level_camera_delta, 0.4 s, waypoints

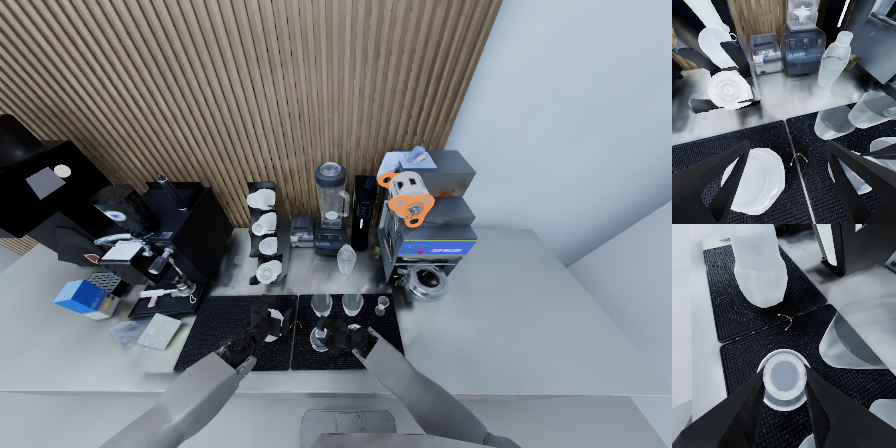R -57 863 236, -70 64 30, 40 0 92, 43. L -211 752 287, 22 56 80, 96 0 -27, 89. Base. Camera 957, 0 73 69, 100 0 0

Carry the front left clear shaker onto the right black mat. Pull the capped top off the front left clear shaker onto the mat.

R499499501500500500537 L500500500500500500501 B500500500
